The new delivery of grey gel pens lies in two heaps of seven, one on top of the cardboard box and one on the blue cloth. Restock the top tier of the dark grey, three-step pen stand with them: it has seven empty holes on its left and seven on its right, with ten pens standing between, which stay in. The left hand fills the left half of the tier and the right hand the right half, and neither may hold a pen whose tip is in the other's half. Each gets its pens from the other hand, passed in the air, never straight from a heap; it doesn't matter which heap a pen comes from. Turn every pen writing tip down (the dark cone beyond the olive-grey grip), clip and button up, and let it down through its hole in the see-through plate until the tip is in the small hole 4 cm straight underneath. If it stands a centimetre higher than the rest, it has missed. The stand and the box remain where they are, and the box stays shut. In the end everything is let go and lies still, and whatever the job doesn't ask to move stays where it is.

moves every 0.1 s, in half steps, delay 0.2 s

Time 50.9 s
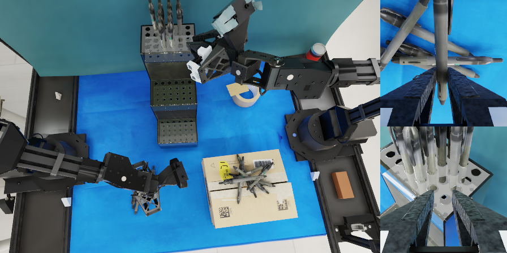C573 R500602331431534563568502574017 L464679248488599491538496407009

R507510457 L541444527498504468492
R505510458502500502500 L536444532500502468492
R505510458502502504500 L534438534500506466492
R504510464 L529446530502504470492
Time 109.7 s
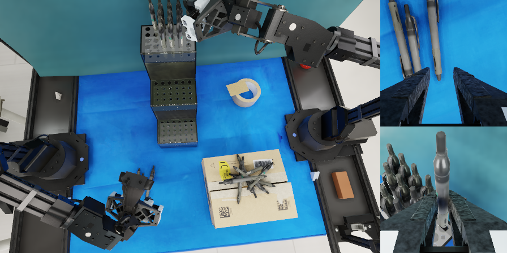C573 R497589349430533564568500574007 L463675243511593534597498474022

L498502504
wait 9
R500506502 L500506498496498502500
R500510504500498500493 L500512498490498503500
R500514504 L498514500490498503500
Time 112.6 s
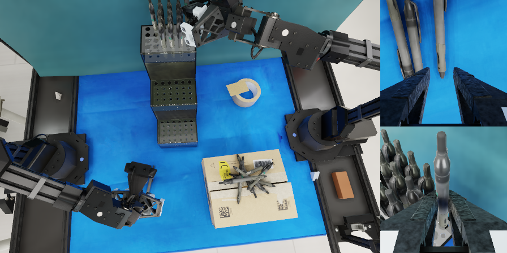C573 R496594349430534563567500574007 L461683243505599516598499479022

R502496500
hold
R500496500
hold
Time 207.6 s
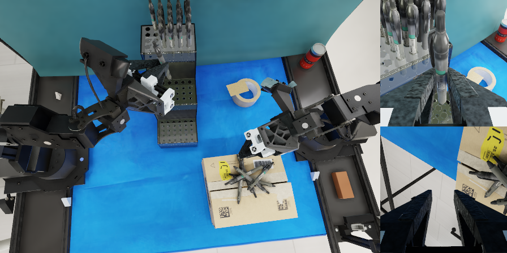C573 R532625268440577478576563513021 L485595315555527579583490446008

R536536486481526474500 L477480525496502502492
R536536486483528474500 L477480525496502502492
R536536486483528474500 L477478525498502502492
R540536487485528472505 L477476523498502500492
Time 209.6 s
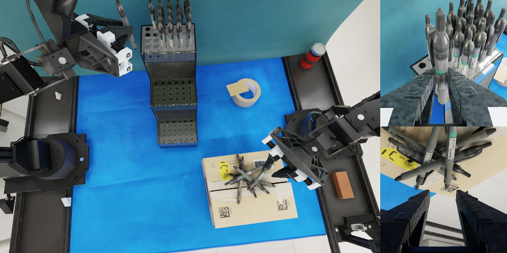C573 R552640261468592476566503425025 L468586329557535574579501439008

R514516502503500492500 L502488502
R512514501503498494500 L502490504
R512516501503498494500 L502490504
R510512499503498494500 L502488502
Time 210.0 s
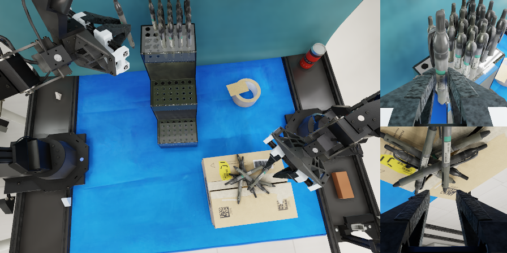C573 R554641261470592476564501423025 L467585329557535574579501439008

R506508499 L502492502
R502506500 L502494502
R502504500
hold
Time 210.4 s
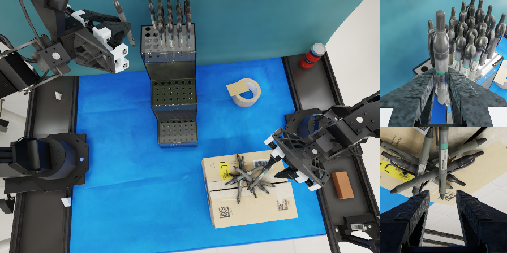C573 R555642261472593477564500424025 L467584330558534574579500438008

hold
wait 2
L511508511
L522512523498498502493
L530516538
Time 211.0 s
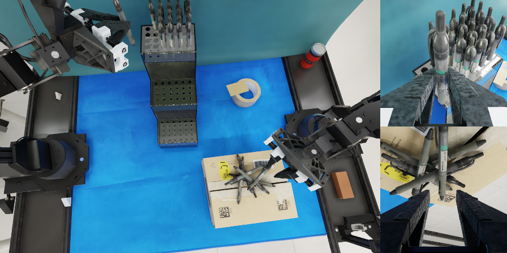C573 R555642261472593477565500424025 L467584330558534574579499439008

L531518542498498504492
L528516539
L522510533
L517506526
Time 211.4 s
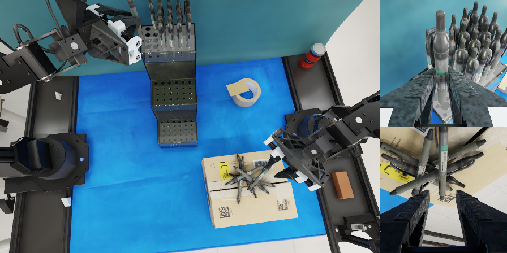C573 R555643261472593477565500424025 L473587336557535574579500439008

L516506522
L512504516
L508504515
L505502511
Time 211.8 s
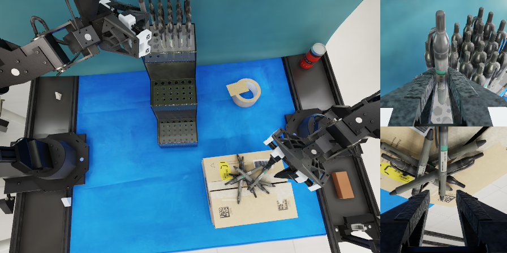C573 R555643261472593477565500424025 L476589340557536574580500439008

L505500509
L507500511
L507502513
L505500509
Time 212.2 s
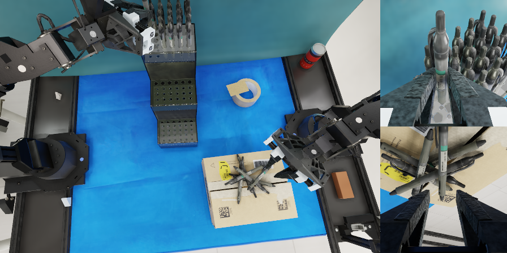C573 R555643261472593477565500424025 L477589342557536574579500439008

L501500506
hold
hold
hold
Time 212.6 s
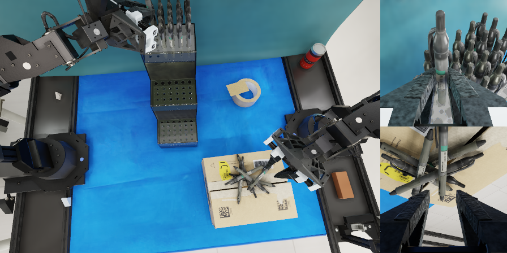C573 R555643261472593477565500424025 L478590344557536574579500439008

L500494498
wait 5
R495502495 L500500502500498498492
R491506493 L502502504
R491506493 L502506504
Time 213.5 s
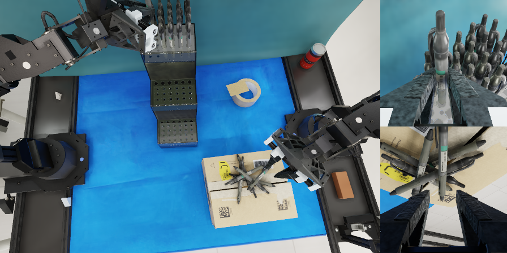C573 R555643261472593477565500424025 L478589344557536574580500439008

R489506491 L504510504
R487504488 L502514502
R489504489 L502516502
R487502488 L500526502
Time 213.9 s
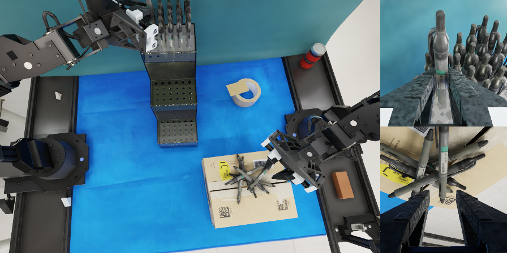C573 R554644260473594477564500424025 L478589344557535575580500440008

R487500488 L498526502
R487500490 L498528502
R483496488 L498524502
R484496486 L498518502
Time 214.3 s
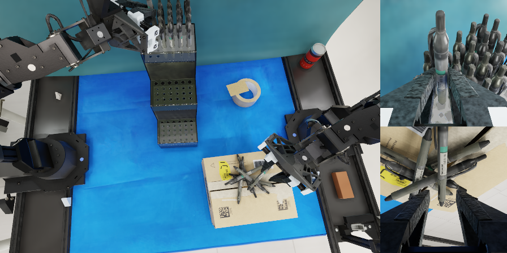C573 R552646258474594478565500424025 L479591344557534575580499440008

R484496486 L498514500
R487492490 L498514502
R491490493 L498516502
R493488493 L498510502
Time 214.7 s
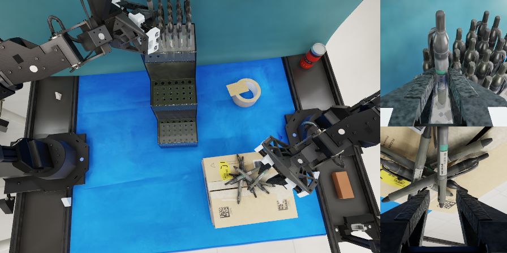C573 R551648257474594478565500424025 L479592344557534575580500440008

R493488495 L498506502
R493488495
R493488495
R494490497
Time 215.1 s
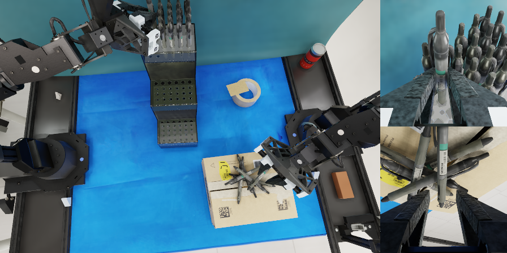C573 R551648257474594478564500424025 L478593345556535575580500440008

R496494498
hold
hold
hold
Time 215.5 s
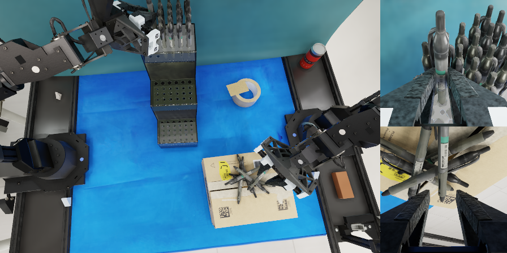C573 R550647256473593477564500424025 L478593345556535575580500440008

hold
R496502496500502500500 L500504500
R491504493 L500506500
R491504493 L500508500
R489506493 L500508500
R489508491 L500508500
R489506493 L500508502
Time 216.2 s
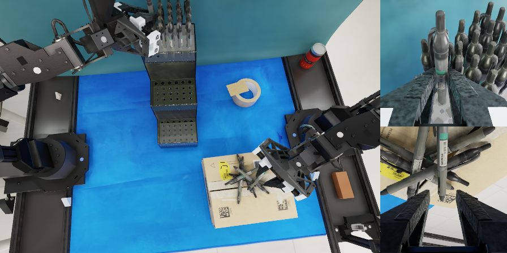C573 R549647255473593477564500423025 L478594345556535575580500440008

R489506491 L500510500
R487504490500502502500 L500514500
R491506491 L500512500
R491504491 L500512500
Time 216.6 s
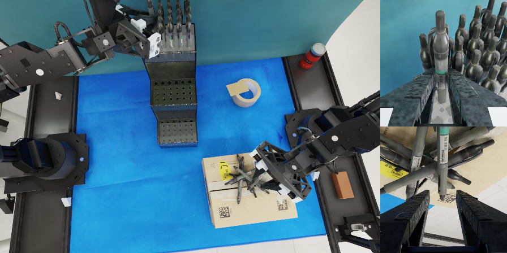C573 R547648254473593477564500423025 L478596345556535575580499440008

R489508493 L500514500
R489506493 L500512498
R491508495 L500512500
R494508497 L500514498
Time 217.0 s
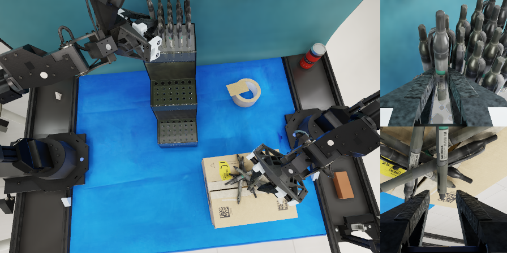C573 R545649252472593478563500422025 L478598345556535575580499440008

R496508498 L500514498
R498510498 L502510498
R498512498 L500516498
R500514500 L500512498
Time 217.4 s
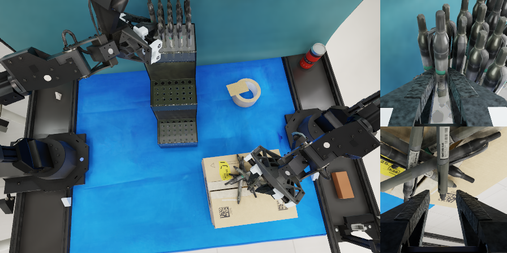C573 R544650251472593477563500422025 L478601345556535575580499440008

R500512500 L500514498
R500514500 L500514498
R502514500 L502514498
R502516502 L500508498
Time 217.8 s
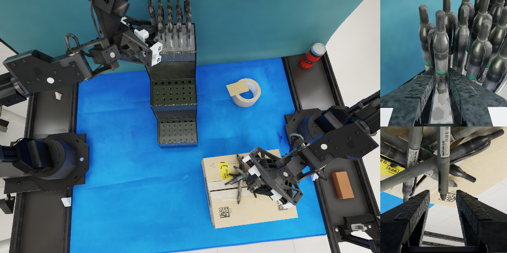C573 R543651251471593477563500422025 L478603345556535575580499440008

R502518500 L502504498
R504514502 L502502498
R506514503 L502504498
R507510505 L502502496
